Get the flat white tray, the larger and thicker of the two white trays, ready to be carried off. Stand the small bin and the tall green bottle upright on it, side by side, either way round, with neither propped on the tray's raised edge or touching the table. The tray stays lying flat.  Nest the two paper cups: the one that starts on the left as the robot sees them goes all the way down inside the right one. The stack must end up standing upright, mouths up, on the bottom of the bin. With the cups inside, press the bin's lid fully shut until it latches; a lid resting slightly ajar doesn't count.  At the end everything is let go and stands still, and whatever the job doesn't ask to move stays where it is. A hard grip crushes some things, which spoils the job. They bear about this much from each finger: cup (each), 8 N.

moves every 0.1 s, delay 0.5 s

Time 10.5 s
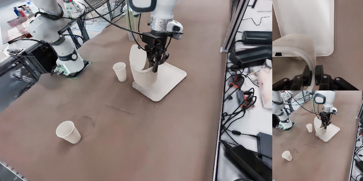C548 R512619391481597485569502428005e416513439

R506508491496498500496
R506505491496498500496
R506504491496498500496
R506504491496498500496
R506504490496498499496
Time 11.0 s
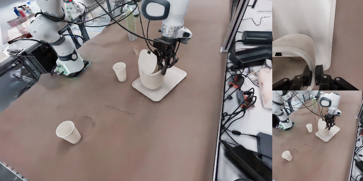C548 R518629394480597486573505432005e424521438

R507505490496498499496
R506503490496498499496
R507503490496498499496
R506503490496498499496
R506503490496498499496
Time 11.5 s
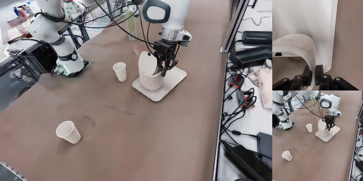C548 R518631394479597486573506432005e425522438

R507503490496498499496
R506503490496498499496
R506503491496499499496
R504503493497499500495
R503503495
R503503496
R502503497
R501503497
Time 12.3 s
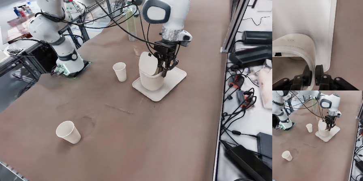C548 R519631393480597484574504433005e425522438

R501503497
R501503498
R501503498
R501503498
R501503498
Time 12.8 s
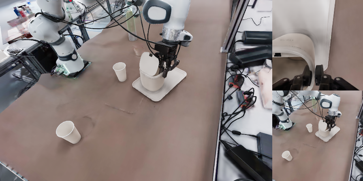C548 R520632392480596482575503434005e425523438

R501503498
R501503498
R501503498
R501503498
R501503498499501500525
R501503498499501500525
R501503498499501500525
R499501500500502500518
R499498502500502500509
R498495503
R498494504
R498495504
R497495504
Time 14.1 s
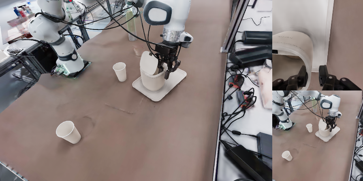C548 R520634391480596481575502434029e426523438

R497496504
R497496504
R496497504
R495498503
R497489505
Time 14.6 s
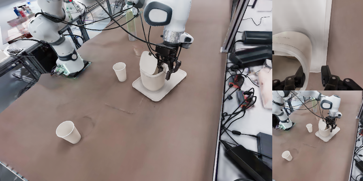C548 R521633390480596481574502433030e426524438

R499479506
R506460510
R512444512
R515429512
R516422511
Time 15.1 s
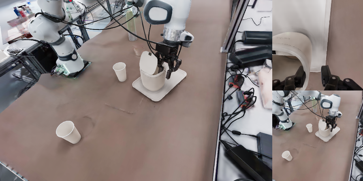C548 R521632391481596481574502433030e426523438

R504429503
R493439494503499499500
R472459481504498499500
R454473470504498500500
R436490462504498500500
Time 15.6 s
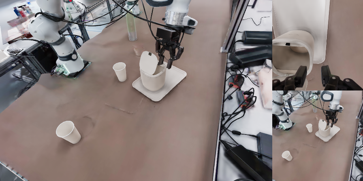C548 R523610394479596479573501432030e423519440

R424502459504498500500
R420513460503497499500
R419520462503496498500
R420525464503496498492
R421527465502496498492
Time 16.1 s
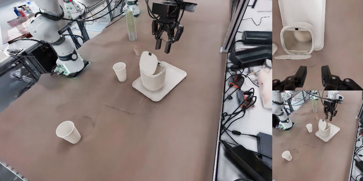C548 R513590386479595479572500431030e415512441

R423529465502496498492
R425529463501496498500
R426530462500496498500
R427529460499495498500
R428529459499495498500
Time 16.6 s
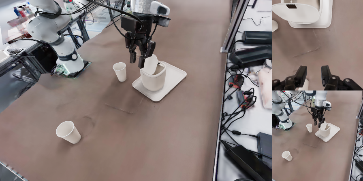C548 R484595368478595481571502430023e398501440

R428529458499495498500
R429529458498495499500
R429529457498495499500
R430528457498495499500
R431528457498495499500
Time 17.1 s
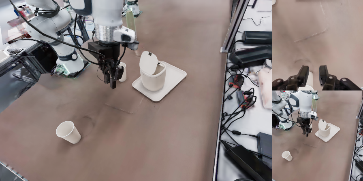C548 R455606352478596482571503429022e387497440

R432528456498495500500
R434529455498495500500
R446527460499495500500
R457524465499495501500
R477517476499495501500
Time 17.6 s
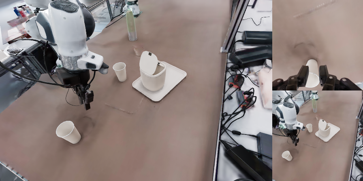C548 R426617336480596482571502429022e381497437

R493511484499495500500
R502506489499495500500
R504503490499496500500
R504503491499496500500
R504503491499496500500
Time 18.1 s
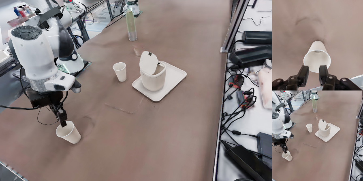C548 R404625325480596481571501429022e379498432

R503503491499496500500
R502503493
R501502495
R500501496
R499500498
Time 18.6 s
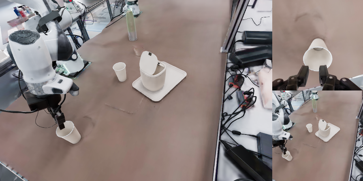C548 R404626324480596480572501431022e380498431

hold
hold
hold
hold
hold
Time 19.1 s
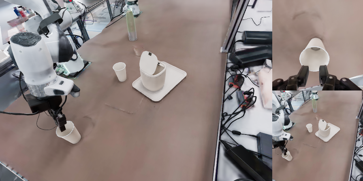C548 R404627322480596479574501433022e381499430

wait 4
R501509503
R503518505
R503527505
R502533504
R500531503
R500526502
R500519501500503500511
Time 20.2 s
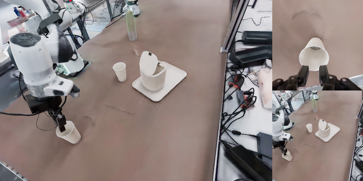C548 R405628322481596479574500433022e381499429

R500514501500503500511
R500511501500503500510
R501511501499503499500
R501509501499503499500
R501508501499503499500
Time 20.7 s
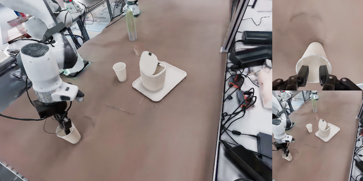C548 R405637322481596480576501434022e384501426

R500507502500503500500
R500507503500503500500
R500506503500503500500
R500506503500503500500
R500506502
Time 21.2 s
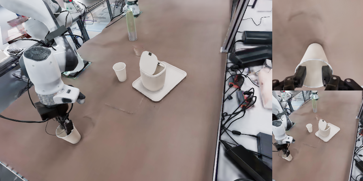C548 R405639322481596479576501435032e385502424

R500505502
R500496502
R499486501
R499469501
R499453501
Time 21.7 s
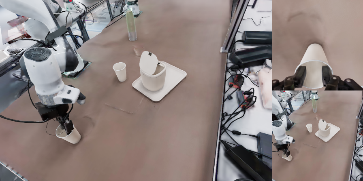C548 R405640322481596479574500433032e385503424

R499444502
R499441503
R499454505
R498469506
R498482505
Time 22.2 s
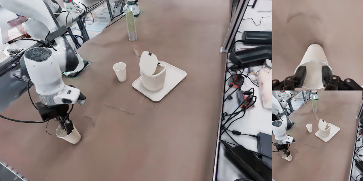C548 R405638322481596479574500432032e384502425

R498489505502498501500
R498491505502498501500
R498491505502498501500
R499490504501497501500
R500490503
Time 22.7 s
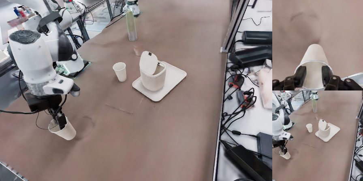C548 R406625321481596479572499431032e380499430

R500492502
R500495501
hold
R499502500
R499503500
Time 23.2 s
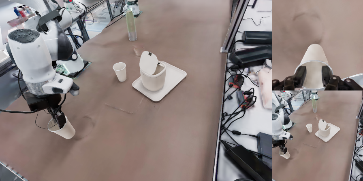C548 R405624322481596480573500432032e379498431

R499503500
R499503500
R499503500
R499502499
R500501498
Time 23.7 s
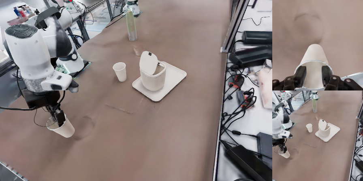C548 R405622323481596480574500433032e379498432

R500501498
R501501498
R501501498
R506498507
R512496515499500501500
R524490535497501502500
R533484552496502503500
R541478569496502503500
R544473579496502502500
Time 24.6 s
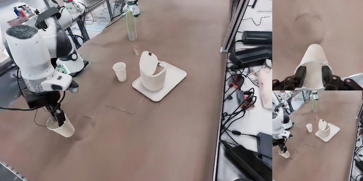C548 R405623323481596480574501433032e379497433

R543471581495502502500
R541472580494502503500
R540475577494503504500
R540477575494503504500
R541478572494503504500
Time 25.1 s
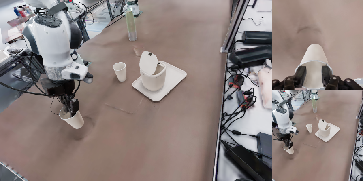C548 R419620339477594476575502434032e377495440

R541479570493503504500
R542479569493503504500
R544478569494503504500
R547477567494503504500
R550477567495504503500
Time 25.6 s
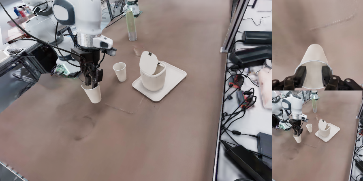C548 R438612369473592471575501434032e372492452

R554479567496504503500
R558482567497504504500
R563485564498505504500
R567487563498505505500
R574489555499505505500
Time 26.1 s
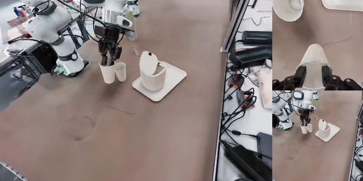C548 R455605396469587462576499435032e375492457

R579490549499506505500
R583494528498506505500
R585497509497505505500
R582504482497505505500
R577510464497505505500
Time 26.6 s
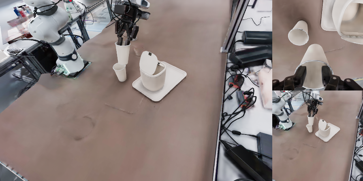C548 R475597420467583456577497436032e388496457

R562512459497505504500
R549512460498504504500
R531507476500502503500
R518501490
R509495499
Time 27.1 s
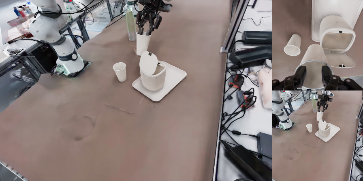C548 R503595423462580453576498435032e413508454

R504492501
R502493501
R501497499
R501502498
R501504498
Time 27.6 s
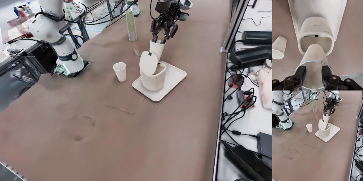C548 R515599413459578453574498433032e428521450

R501505499
R500503499
hold
hold
R499498500
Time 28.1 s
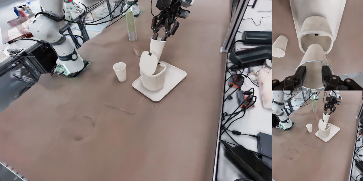C548 R515597413458578453574499433032e428522451

R499498500
hold
hold
R499499501
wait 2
R499507499499502501500
R499515497499504501500
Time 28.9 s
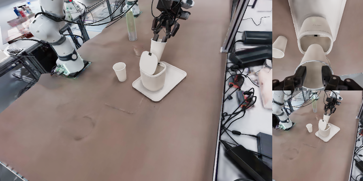C548 R516598413458578453574499433032e429523451

R499525495498506501500
R500533493498507501500
R499537492497507501500
R499537492497506501500
R499534492498504498500
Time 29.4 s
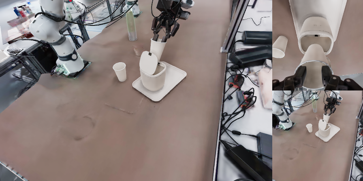C548 R515598413457577453574500432032e430524450

R499530491499503496500
R497528490502502492500
R493526490505502490500
R489525492507503488500
R485523497510504487500
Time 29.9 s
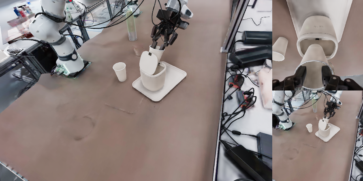C548 R513609411452575455570503429032e432527448

R483522501511504487500
R483521503511504487500
R484520505511503487500
R485520506512503487500
R487519507512503487500
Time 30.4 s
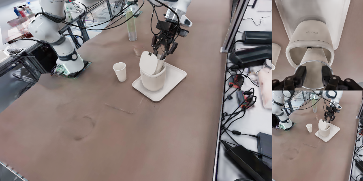C548 R513619405459581459571501430032e429525444

R488519507512502488500
R490519507509502491500
R491519507507502493500
R493518509505502495500
R495517509504502497500
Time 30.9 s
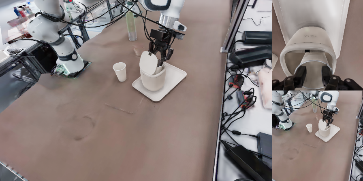C548 R511626403471591471570499429032e421517439

R496514509504502497500
R497513507503503497500
R498512506503503497500
R498513505503503497500
R499514504503503498500
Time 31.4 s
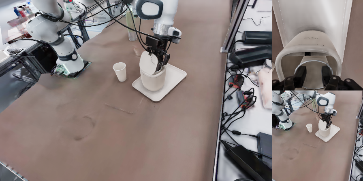C548 R509632403477594476571499429032e417515437

R499515504502503498500
R500513503502503498500
R501511503502503497500
R501509502502504497500
R501508502502504497500
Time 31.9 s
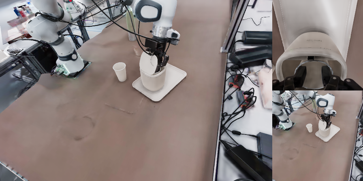C548 R508635404477595477571500430032e417515437

R500508502502504497500
R500508502502504498500
R499507502502504498500
R500505502501503499500
R500502502
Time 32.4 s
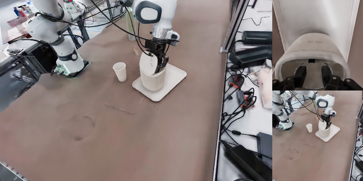C548 R508636404477595477571500430032e418515437

R501501502
R501500502
R501500502
hold
hold
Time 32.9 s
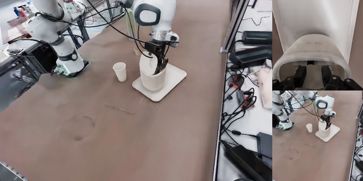C548 R508638404478595479569500428032e418515436

hold
hold
hold
hold
hold
hold
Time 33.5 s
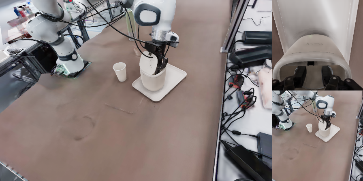C548 R508638405478595479569500427032e418515436

R500500500500500500495
R500500500500500500495
R500500500500500500495
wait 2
R500500498
R500500500
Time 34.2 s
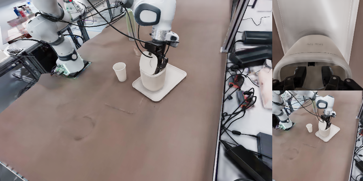C548 R508638405478595479569500428028e418515437

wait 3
R500492500
R501483500
R504472503
R506462506
R510449514
R514441520
R515441524
R513445524
R497459525
R482471526
